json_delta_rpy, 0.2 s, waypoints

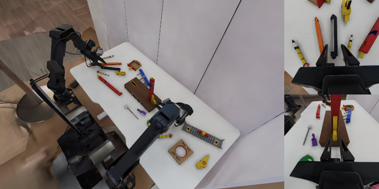R 431 -156 64, 1 96 -28, 100 -1 0, 26. L 370 396 41, 46 -53 -71, -75 -66 0, 44. Camera 30 -471 900, 37 43 -82, 76 -65 0

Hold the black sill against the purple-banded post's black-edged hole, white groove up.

{"right": {"position": {"x": 0.0, "y": 0.0, "z": -0.2}}, "left": {"position": {"x": 0.5, "y": -0.5, "z": -1.2}, "rotation": {"roll": -0.1, "pitch": -0.1, "yaw": -0.2}, "grip": 0.45}}
